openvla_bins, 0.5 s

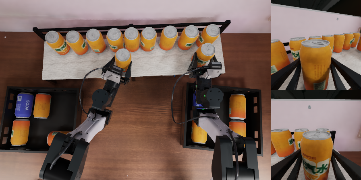R 273 -139 706, 3 -100 9, 100 3 -2, 65. L -50 -119 711, 38 -92 9, 92 37 -6, 66. Camera 849, -1 -19 -98

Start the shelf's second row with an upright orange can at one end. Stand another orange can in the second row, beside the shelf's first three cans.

130 127 138 129 128 128 68 127 127 143 127 126 127 66
